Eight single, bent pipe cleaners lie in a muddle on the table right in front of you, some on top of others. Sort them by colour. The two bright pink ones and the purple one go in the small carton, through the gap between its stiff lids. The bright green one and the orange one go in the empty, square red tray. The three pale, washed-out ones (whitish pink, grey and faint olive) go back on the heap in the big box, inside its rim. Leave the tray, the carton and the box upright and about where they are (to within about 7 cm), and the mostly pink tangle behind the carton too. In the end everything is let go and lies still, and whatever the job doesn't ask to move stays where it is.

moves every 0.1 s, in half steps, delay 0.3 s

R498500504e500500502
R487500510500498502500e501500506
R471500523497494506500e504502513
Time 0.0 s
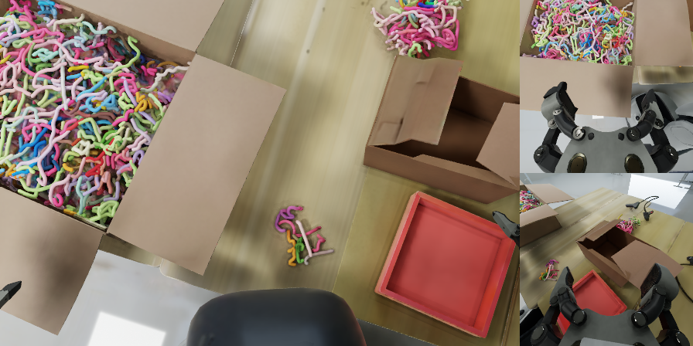C577 R611740296465529589593498537121e586758191 L386733269530560574593499464121e403736164

R456500533495492507500e507502521
R442500541495488507500e507502527
R428500547493486507500e508502533
R415498552491484509500e509502539
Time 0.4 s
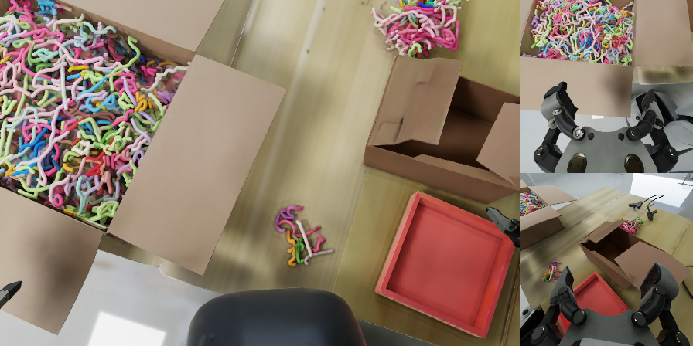C577 R606741300462530587592503539121e587758193 L386733269530560574593499464121e403736164

R403498552491482509500e511500542
R391498551489482507500e512498546
R381500548487480504500e512496550
R372498541486478502500e513494554
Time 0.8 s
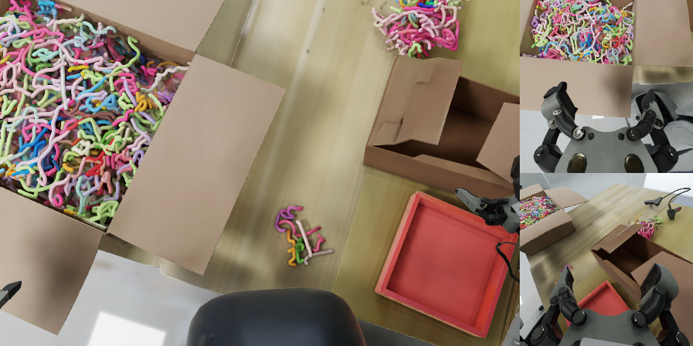C577 R590741310451532581587512548121e589758200 L386733269530560574593499464121e403736164

R367502532482478502500e515492556
R364506521482480498500e515488556
R366514512481480494500e515486554
R367520500479480491500e515482556
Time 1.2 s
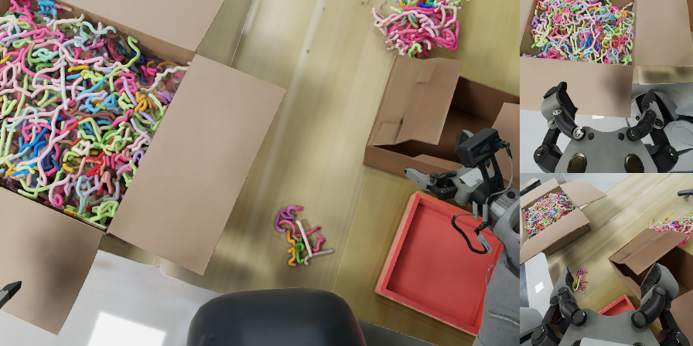C577 R564742318439539569579522557121e591757210 L386733269530560574593499464121e403736164

R374526488479482487500e515480556
R384534478480484483500e515478554
R395542469480486479500e516476552
R410550463481488477500e516472550
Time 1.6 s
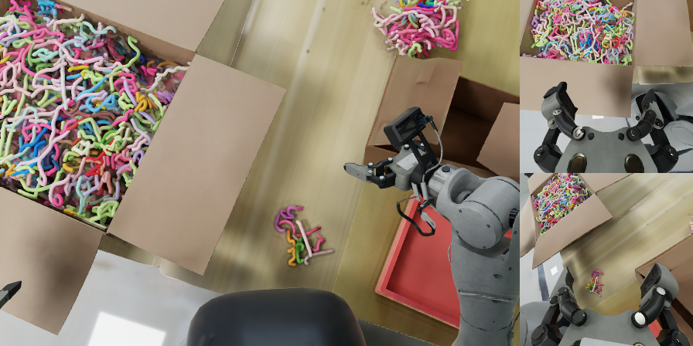C577 R538747318434553554573528562121e594754221 L386733269530560574593499464121e403736164

R425556456481490475500e514472548
R441562452481492473500e515470544
R456564450483494472500e515470540
R474566452486498470500e516468536
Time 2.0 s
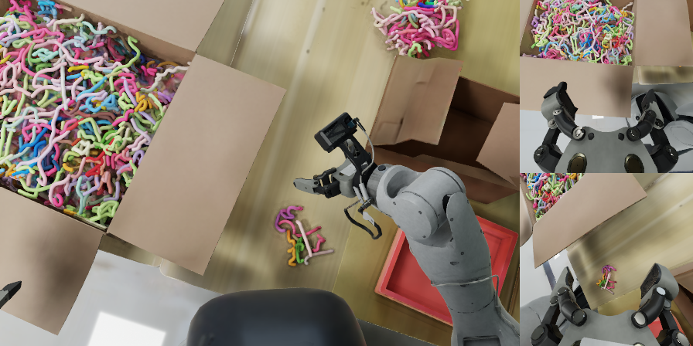C577 R519758311440569539573527563121e597749231 L386733269530560574593499464121e403736164

R488566452487500472500e516468532
R502566454489500472500e517470526
R511564457491502473500e515470524
R519560460493504473500e513472522
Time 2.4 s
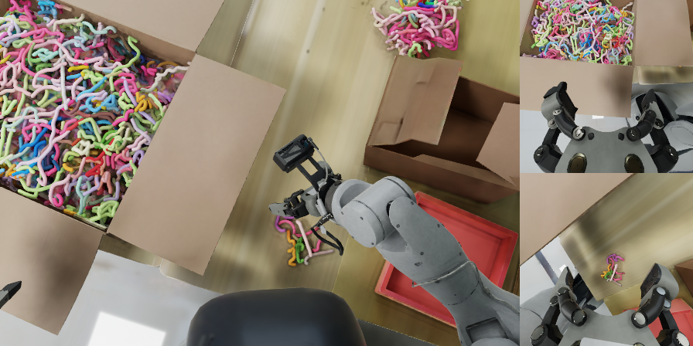C577 R512771301454584530577520561121e600743238 L386733269530560574593499464121e403736164

R527554463493504475500e512474520
R528548467495504479500e512476516
R529540473496504481500e510478513
R529532479498504484500e509482511
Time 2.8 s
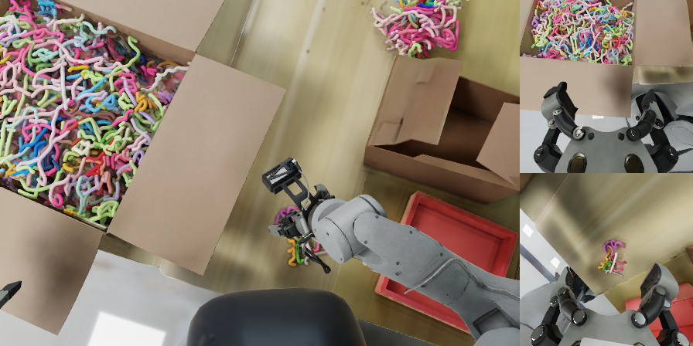C577 R516784292472593525581509557121e602738242 L386733269530560574593499464121e403736164

R524524485498504486500e507486509
R520518488499502490500e505490507
R513510494e504494502
R506504499e502496500
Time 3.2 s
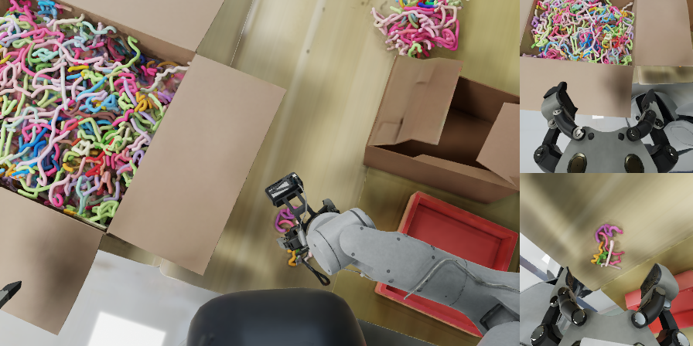C577 R521791287484596523584501554121e604735244 L386733269530560574593499464121e403736164

hold
hold
hold
hold
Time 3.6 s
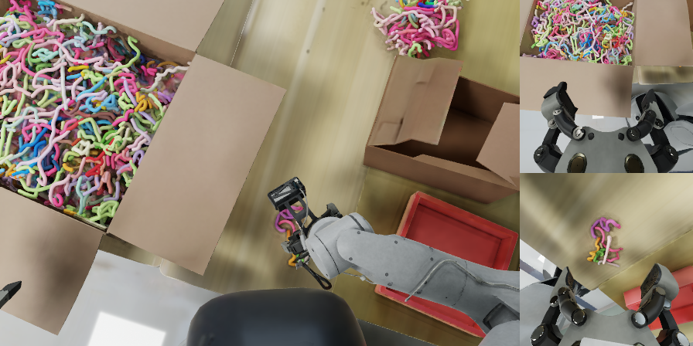C577 R522793286486596524584499554121e605734245 L386733269530560574593499464121e403736164

R500512502498498500460
R497522506498496500460
R496528503500496500460
R494530501500494500460e497494510
R494532501498494498463e496490514
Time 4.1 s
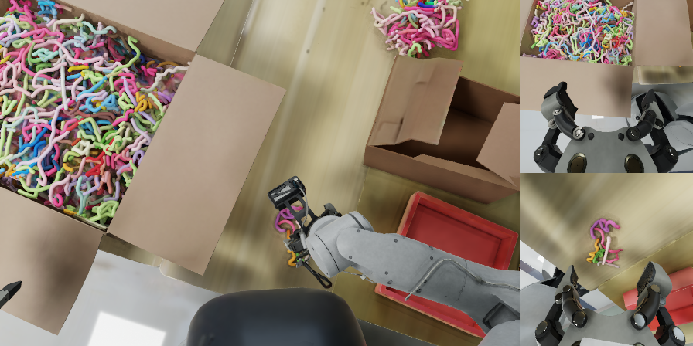C577 R522794288485596523583499555089e604734245 L386733269530560574593499464121e403736164

R499528508500494498479
R495526507500494500493
R496530503498494500500
R494540503
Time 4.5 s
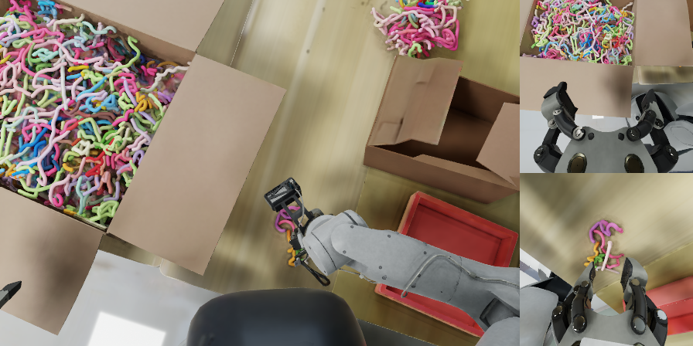C577 R521800288485596523581499559041e603734246 L386733269530560574593499464121e403736164

R493546505e487506506
R494538501e489504507
R496524501
R496510501500500500460
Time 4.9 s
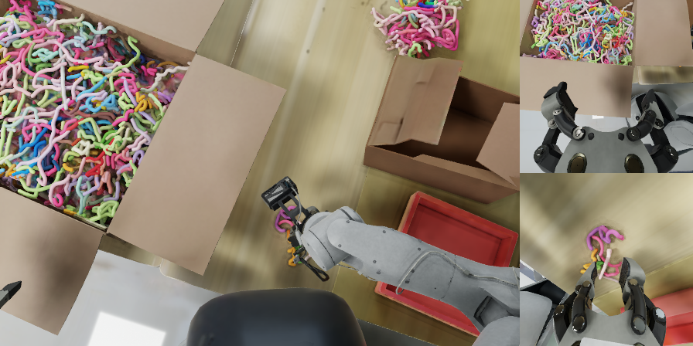C577 R520808290484596522579500561040e602735246 L386733269530560574593499464121e403736164

R498506498500500500460
R500504498500500500474
R502504496500500500482
R502504496500500498482
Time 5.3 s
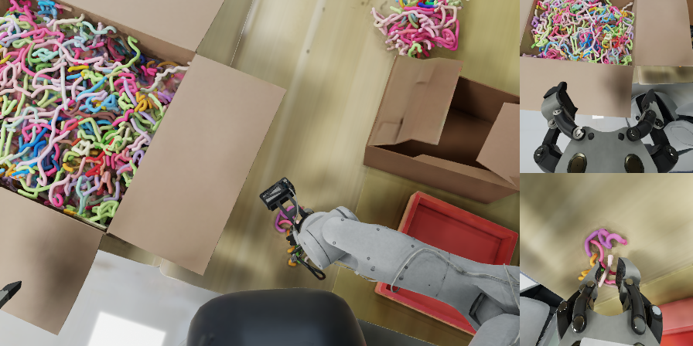C577 R519810291484596522579499561019e601736247 L386733269530560574593499464121e403736164

R502504496498500498483
R502486496
R502468496
R507434493502500500485
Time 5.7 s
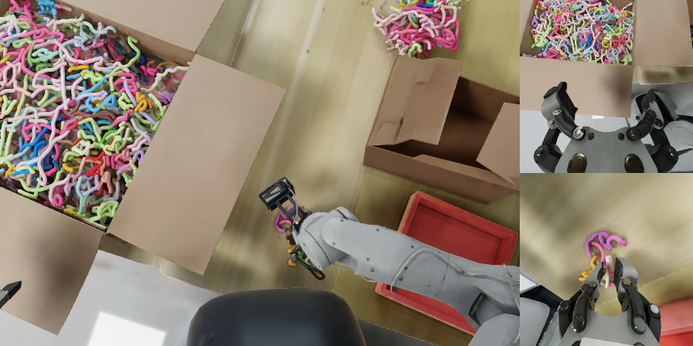C577 R519810291484596523579499561018e601735247 L386733269530560574593499464121e403736164

R509410489502500502485
R507394495502498502486
R501386504e518438530
R499382510e513430538
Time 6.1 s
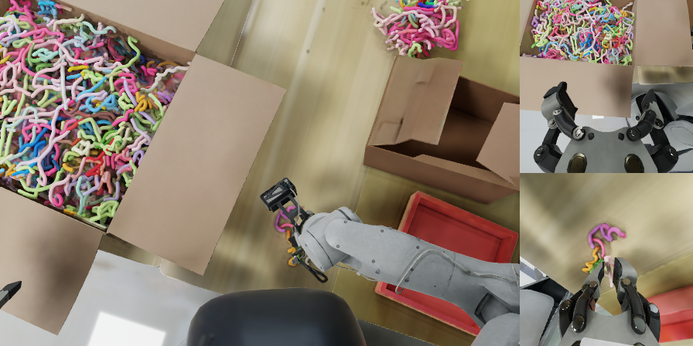C577 R521799288485597521579500561015e603731249 L386733269530560574593499464121e403736164

R501380512
R477388519
R454394527
R427408533e443424572
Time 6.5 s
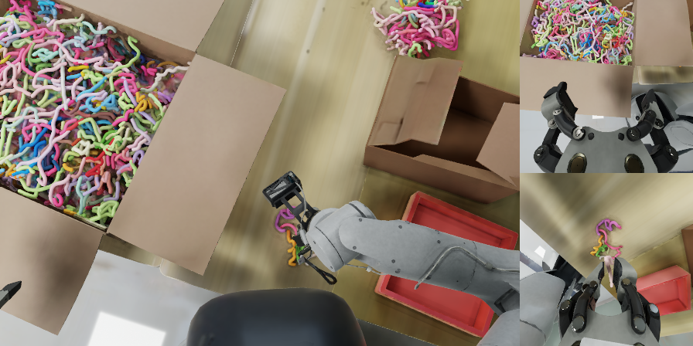C577 R522777287485597520579500561015e604720255 L386733269530560574593499464121e403736164

R416420540e427420572
R412428544
R410430541
R445456521e448454530
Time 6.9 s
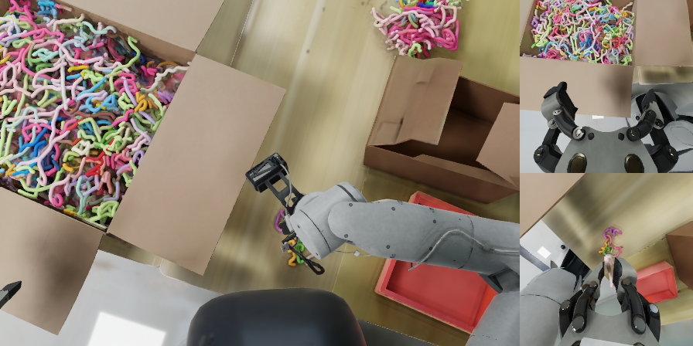C577 R510759292484597520580500561015e596708265 L386733269530560574593499464121e403736164

R481482508
hold
hold
hold
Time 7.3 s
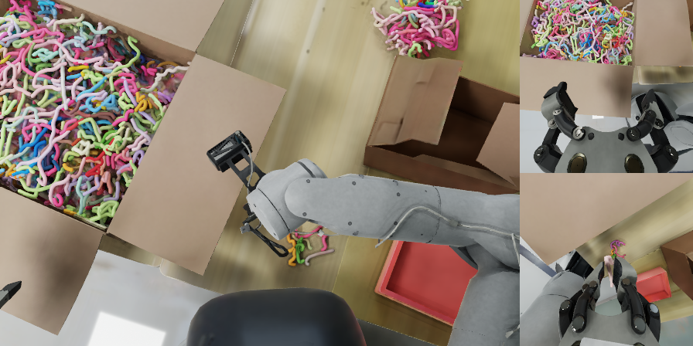C577 R499750297484596522579499561015e585699273 L386733269530560574593499464121e403736164

R489498511504500502490e492502503
R462496534511498507490e477510507
R426496561519494512490e454524512
R391496581526490519490e432538514
R364494590529490526490e414550512
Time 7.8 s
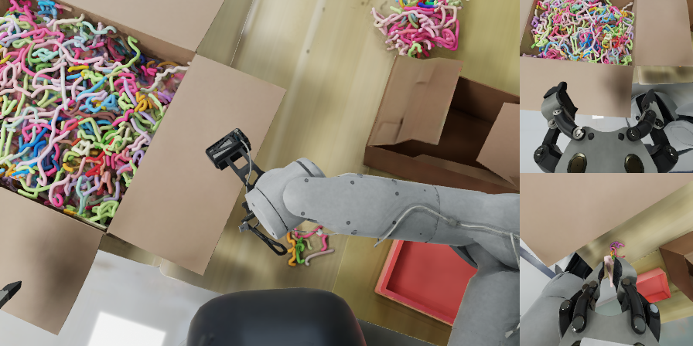C577 R496750301482595526579498561015e582700274 L386733269530560574593499464121e403736164

R346492590531490528490e399558506
R335492580531488530490e388562496
R331496562529488530490e383562484
R336502542525488527490e381560471
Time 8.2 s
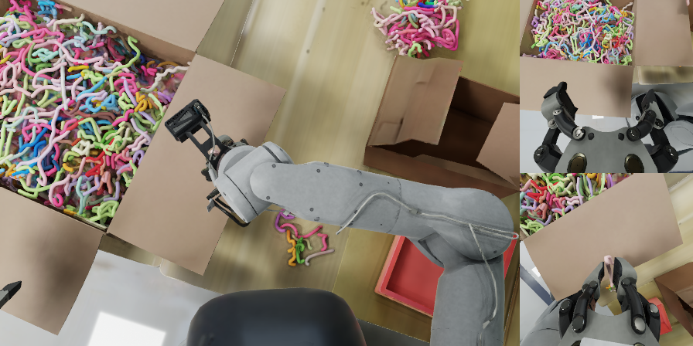C577 R470747322465582545575496566015e567708275 L386733269530560574593499464121e403736164

R344508519521488525490e384554461
R359516499515490524490e395544455
R375520483510490519490e407534452
R398520475506490515490e423524456
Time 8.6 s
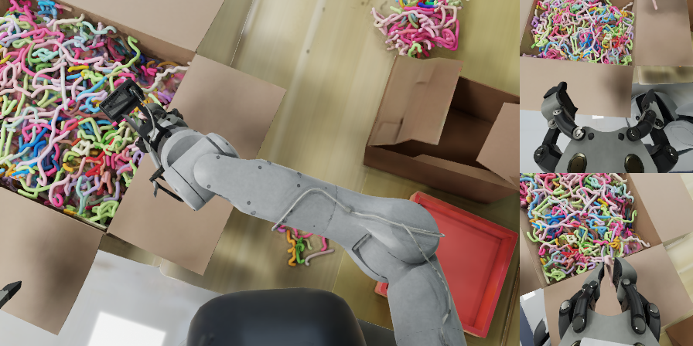C577 R438745334446561558570494571015e545719271 L386733269530560574593499464121e403736164

R423516472504490513490e444516463
R454514480501494506490e467510476
R481510490e485504490
R495502495
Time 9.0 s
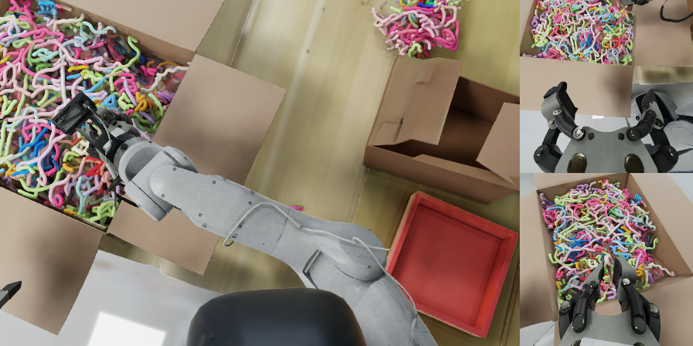C577 R417748331435549558565497576015e530724263 L386733269530560574593499464121e403736164

hold
hold
hold
R500530498
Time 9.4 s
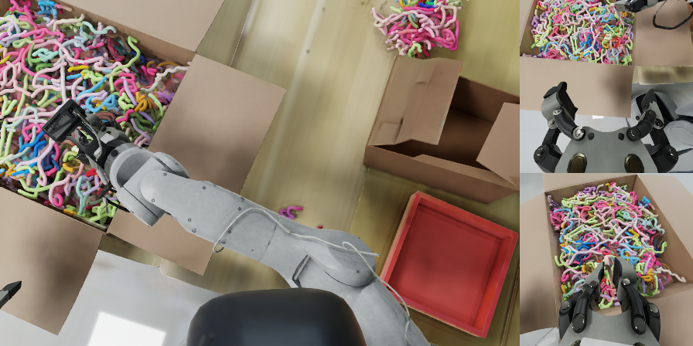C577 R415749330434549557564497576015e527726261 L386733269530560574593499464121e403736164

R500560498
R502562498
R502532498498500500518
R498506498500500500518
R498500500500500500513
hold
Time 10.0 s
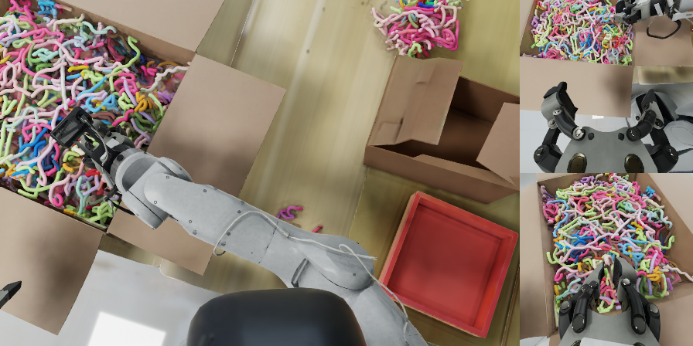C577 R415758330434549557565498576018e527728260 L386733269530560574593499464121e403736164

hold
hold
hold
R500470500
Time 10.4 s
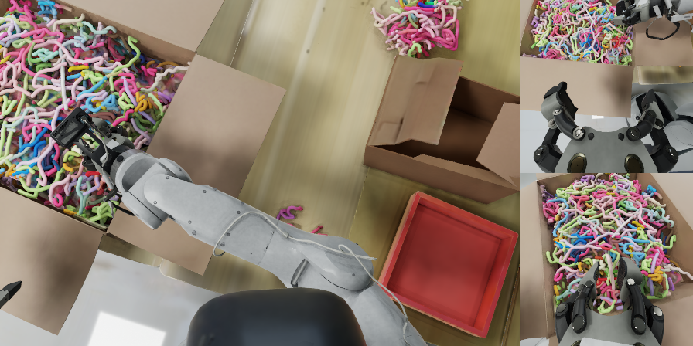C577 R415758330434549557565498576031e527728260 L386733269530560574593499464121e403736164

R500440500
R527450491498502498509
R557482483493506495509e559502529
R573502481489506493505e569506529
R575500481491504489500
R571498479491506491500
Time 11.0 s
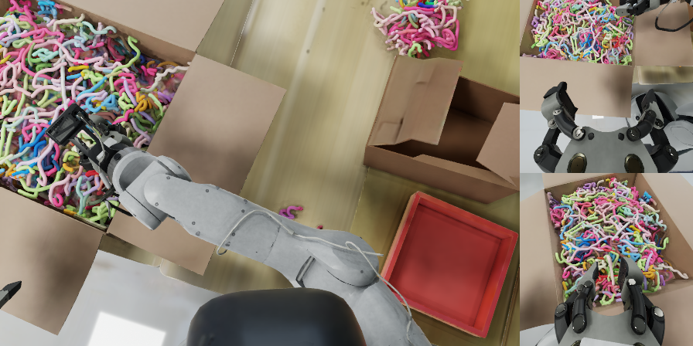C577 R419750327436552556566501575039e532727262 L386733269530560574593499464121e403736164

R569500476491506493500
R569500476491504493500
R571502477491504493500
R571500479489506493500
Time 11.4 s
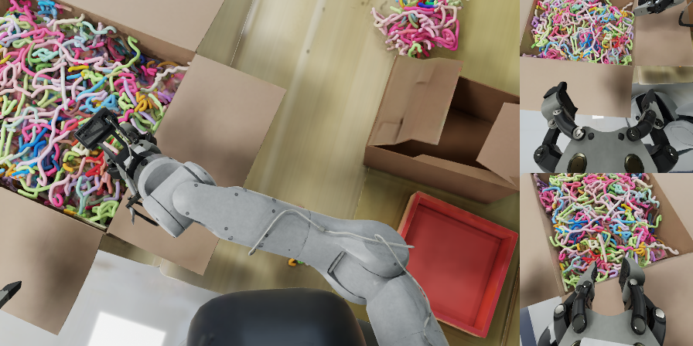C577 R434750322442561554569501572040e544728266 L386733269530560574593499464121e403736164

R571498479489506493500
R569496478491506493500
R571498479491506493500
R571498479491506491500
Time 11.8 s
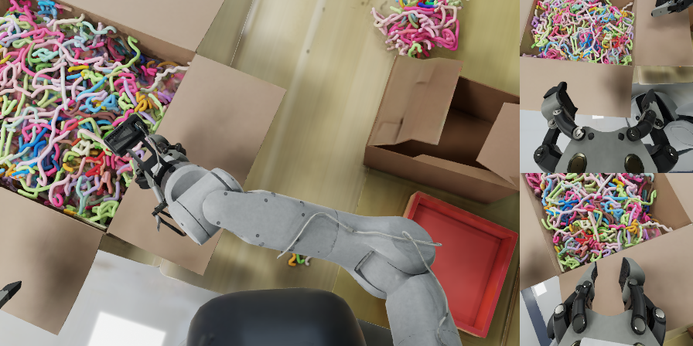C577 R448751317448568551572503570040e554729268 L386733269530560574593499464121e403736164

R571498479489506491500
R569498476489506493500
R571498479491506493500
R571498479491506493500e560468507
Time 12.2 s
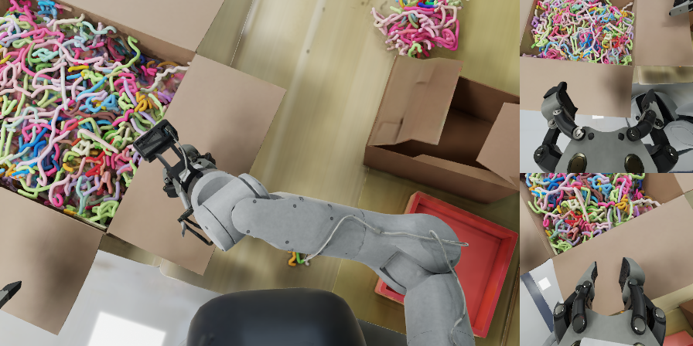C577 R462751311454575547575504566040e564727269 L386733269530560574593499464121e403736164

R571498479491506493500e562460508
R575498481491506489500
R575500479489506491500
R571500479491506493500
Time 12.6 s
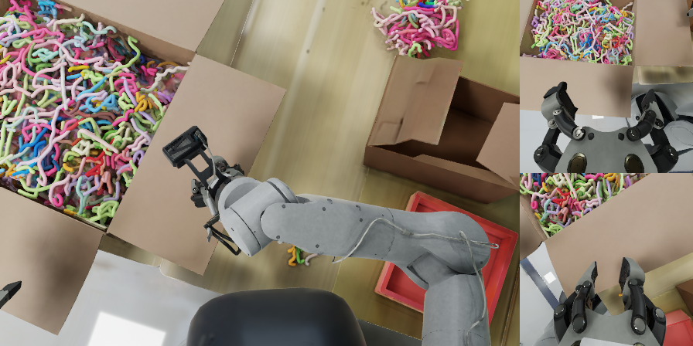C577 R475751306460581543578506563040e574724269 L386733269530560574593499464121e403736164

R571502479491508493500e561458495
R571504477489508491500e561450493
R577504483493506489500
R573512479491506491500
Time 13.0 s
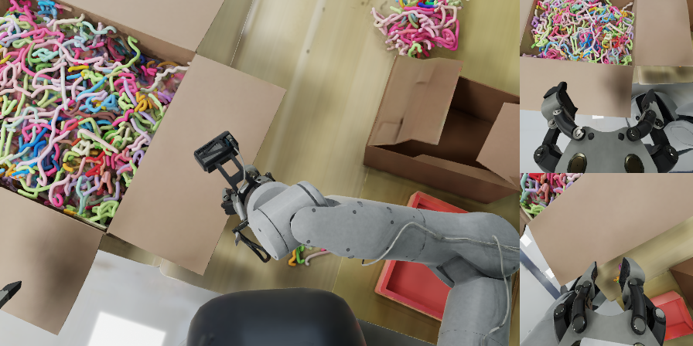C577 R489752300466587536580507559040e585719268 L386733269530560574593499464121e403736164

R572518475489506491500e555470479
R569518476489508493500e555464479
R571524483491508491500
R567532480489506491500
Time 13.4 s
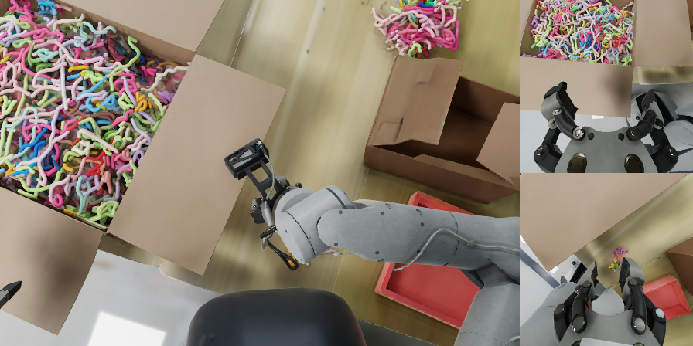C577 R503754295473591531583506555040e596713265 L386733269530560574593499464121e403736164

R563538476487506490500
R557546477487506490500e537480474
R553554478487506492500e533478478
R554552485491508491500
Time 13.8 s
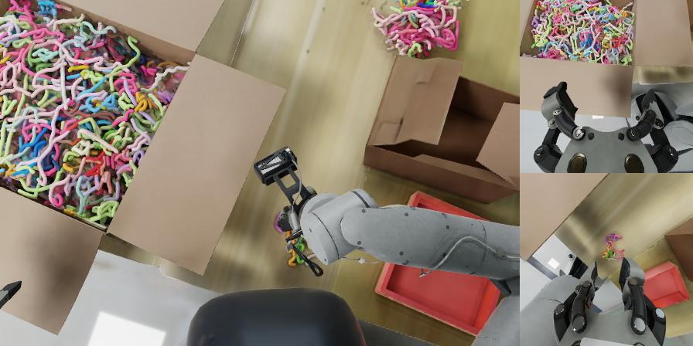C577 R516759291480595525586504551040e604709260 L386733269530560574593499464121e403736164

R546558484489508491500
R536566482487506490500
R534568486487506490500e505502495
R528570487487506492500e498502502
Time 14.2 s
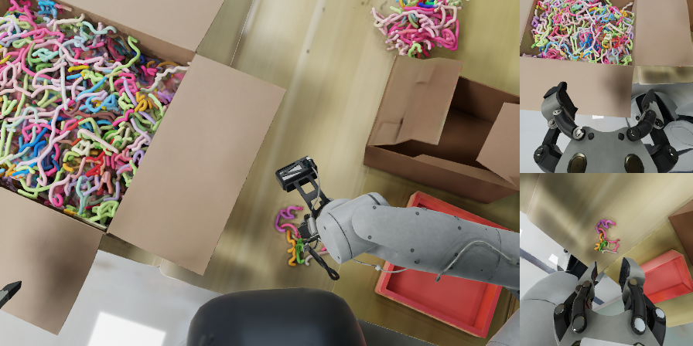C577 R526770287486597518588504547040e609708256 L386733269530560574593499464121e403736164

R525570493489506491500
R517566492489506491500
R509544491491504495500
R505536495494502497500
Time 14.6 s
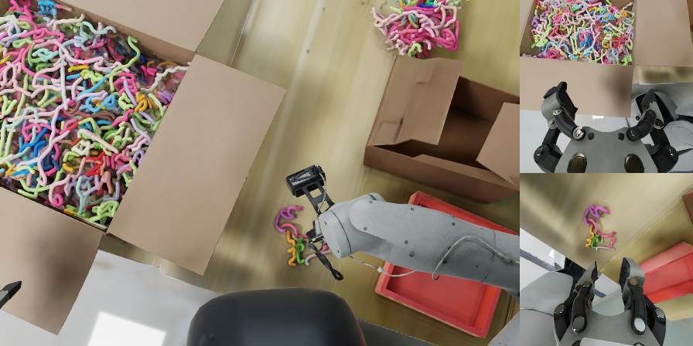C577 R531784286493599511590502543040e609710255 L386733269530560574593499464121e403736164

R502538496495502495500
R503538494493502495500
R502530496494502497500
R502524496496502498500e491498507
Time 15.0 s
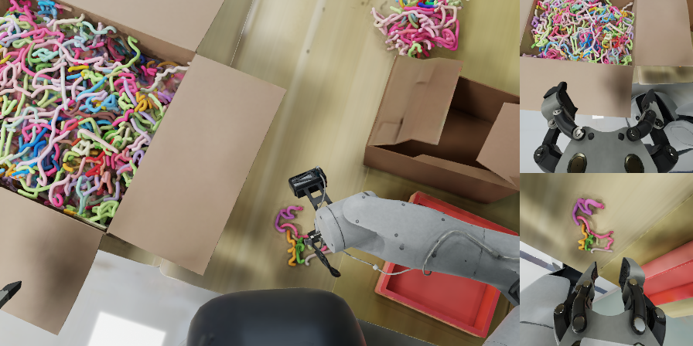C577 R532792285496600506591501541040e607712256 L386733269530560574593499464121e403736164

R501520494e493496509
R502514500498502498500
R502512500
R502514498496502498500
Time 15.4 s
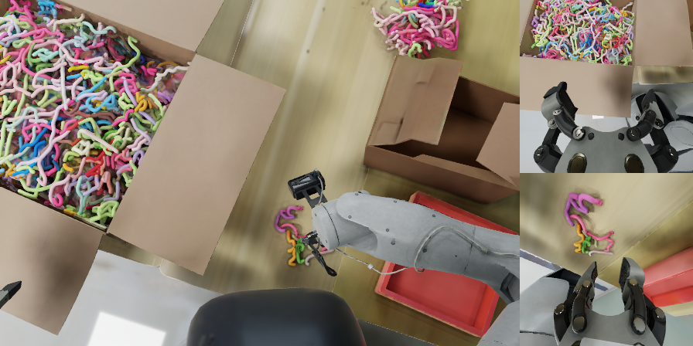C577 R533797284498600503592501540040e605714257 L386733269530560574593499464121e403736164

R503516494
R500512496
R500506496
R500502496
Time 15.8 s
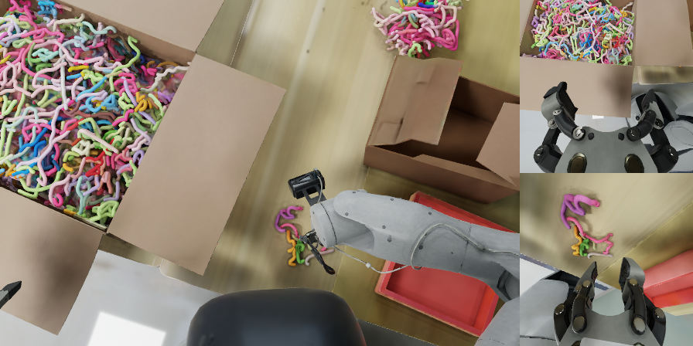C577 R533800285499600502592500538040e604714258 L386733269530560574593499464121e403736164

R500502496
hold
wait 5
R501528490500510500500
R502556480500520500500
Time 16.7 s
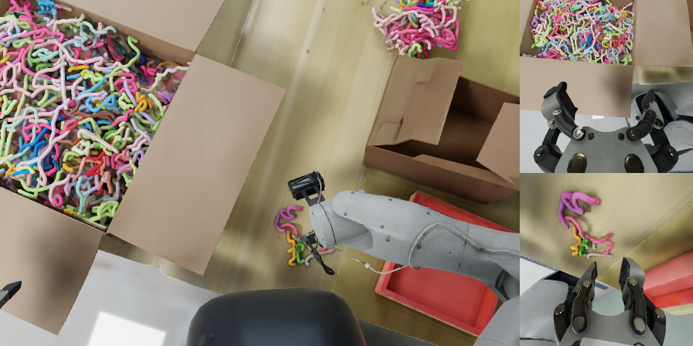C577 R533800284499600502592500539040e604716258 L386733269530560574593499464121e403736164

R502544480496514500500
R501536490
R498540502
R500536498
R500526498
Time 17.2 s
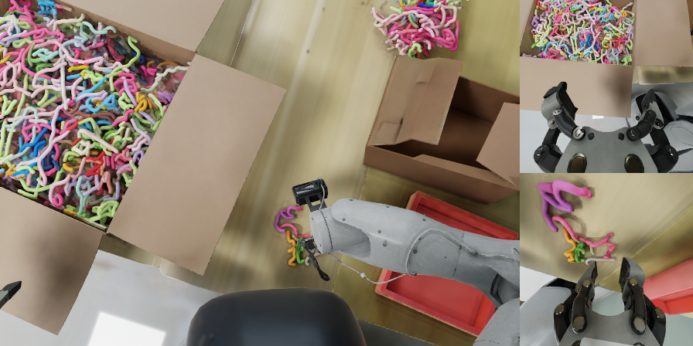C577 R533809282499600501595500530040e603720256 L386733269530560574593499464121e403736164

R500512502500498500460
R500504502500498500460
R500500502502500500475
R500500502502500498491
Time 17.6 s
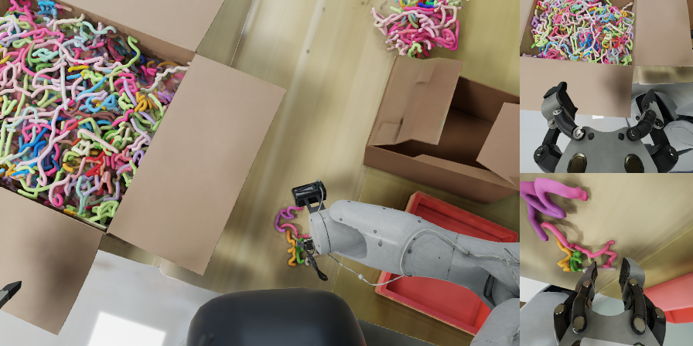C577 R533814281499600501595500530026e602723255 L386733269530560574593499464121e403736164

R500500502500500500491
R498500502500500500491
R500480502
R500462502
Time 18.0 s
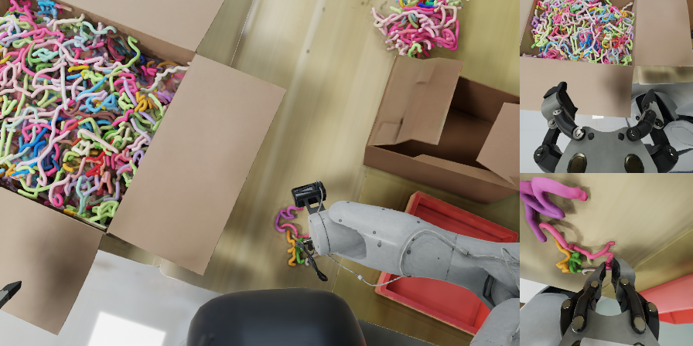C577 R533815281500600501595500531009e602723256 L386733269530560574593499464121e403736164

R500432504
R501410506
R517398524
R536398539
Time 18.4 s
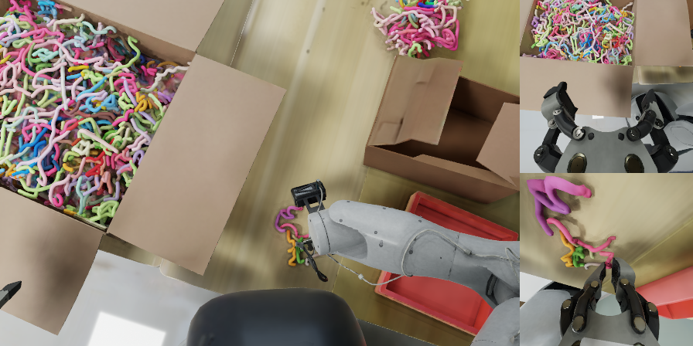C577 R533808280500600500595500530009e604719256 L386733269530560574593499464121e403736164

R555412557
R564426566
R572432569
R572432567
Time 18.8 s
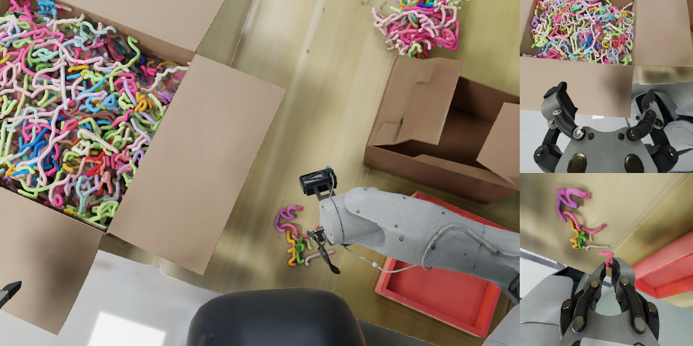C577 R539789286500600500595500532009e609709256 L386733269530560574593499464121e403736164

R574432568
R572432569e515442490
R572432567e509438495
R576428570
